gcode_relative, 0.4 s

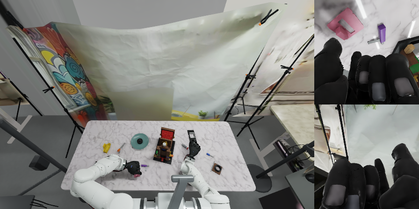R 553 -276 150, 97 14 -19, -24 65 -73, 32, tips 15 -133 209, 29 -160 196, 12 -122 113, 25 -126 115, 25 -115 98. L 313 228 59, -25 -6 -97, 22 -98 0, 34, tips -17 146 192, -6 179 196, -9 130 109, -4 127 98, 8 126 85. Camera -88 66 1320, 69 -1 -73, -1 -100 1

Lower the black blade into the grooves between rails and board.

T1 G91 G1 X16.0 Y-15.3 Z-15.8 A12.4 B7.3 C-6.1 S31.0
T2 G91 G1 X0.0 Y0.0 Z0.0 A0.0 B0.0 C0.0 S37.0
